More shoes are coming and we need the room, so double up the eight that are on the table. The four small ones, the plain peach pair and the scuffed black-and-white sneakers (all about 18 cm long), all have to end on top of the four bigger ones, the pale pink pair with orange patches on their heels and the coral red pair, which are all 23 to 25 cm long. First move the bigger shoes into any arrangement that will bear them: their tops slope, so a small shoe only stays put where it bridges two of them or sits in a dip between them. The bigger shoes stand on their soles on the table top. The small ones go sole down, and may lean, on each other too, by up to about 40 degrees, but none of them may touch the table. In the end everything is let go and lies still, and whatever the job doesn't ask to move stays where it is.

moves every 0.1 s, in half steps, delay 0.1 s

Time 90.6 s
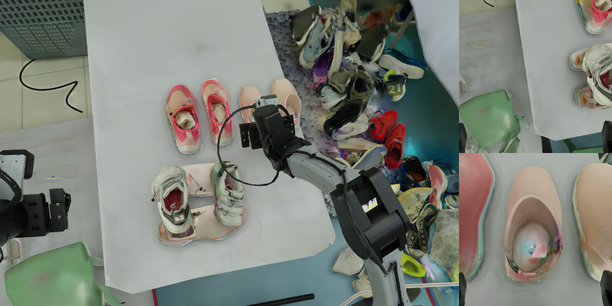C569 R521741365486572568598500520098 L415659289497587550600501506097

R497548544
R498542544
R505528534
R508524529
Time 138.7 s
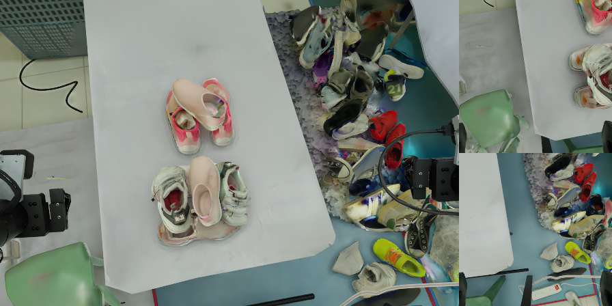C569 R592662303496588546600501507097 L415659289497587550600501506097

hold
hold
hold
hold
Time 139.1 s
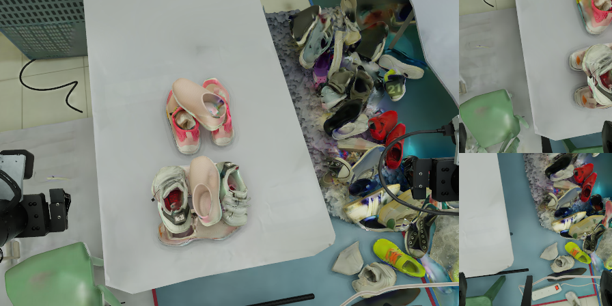C569 R592662303496588547600501507097 L415659289497587550600501506097

hold
hold
hold
hold
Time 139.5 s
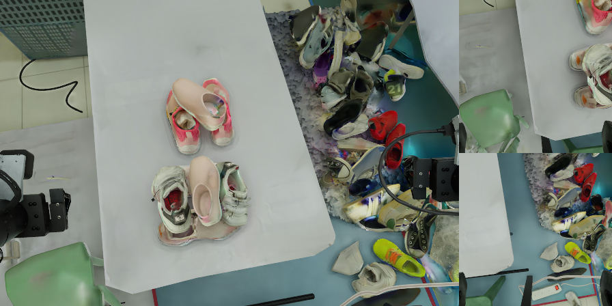C569 R592662303496588547600501507097 L415659289497587550600501506097

done
